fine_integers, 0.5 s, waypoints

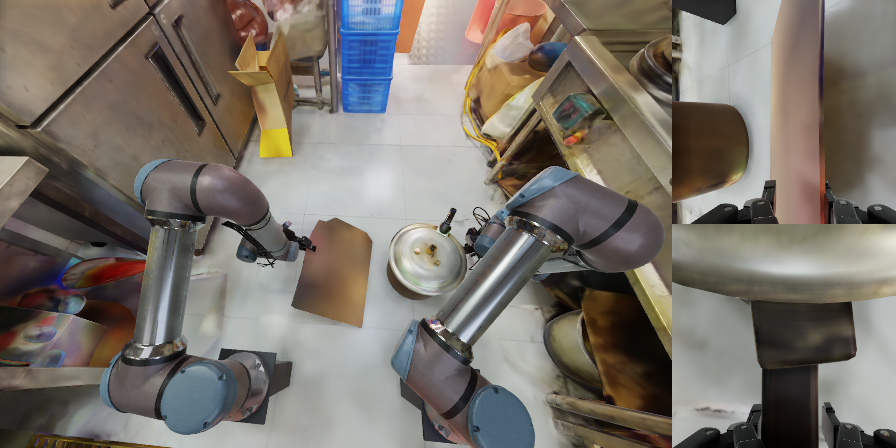R 557 -558 171, 1 -2 -100, 95 32 0, 50. L 497 180 217, -8 -70 -71, 8 70 -71, 37. Camera 91 1 1217, 48 6 -88, 7 -100 -3
55728,-55762,17136,18234,25368,-194,5025,49728,17956,21668,-1560,-28590,11850,3652

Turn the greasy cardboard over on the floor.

61684,-51877,18914,15475,26630,-566,1132,50150,22995,8749,-1570,-28617,11831,5632
